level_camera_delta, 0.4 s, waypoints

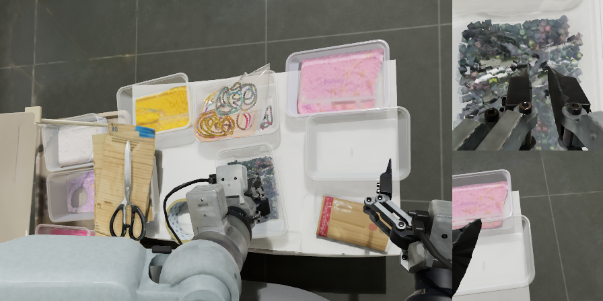R 96 499 5, 8 61 79, 100 0 -9, 92. L -172 655 -28, -3 93 36, 100 0 8, 13. Camera 700, -33 94 5, 94 33 0

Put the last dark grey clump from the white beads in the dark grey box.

R500500500500500500501 L504503502500500499515
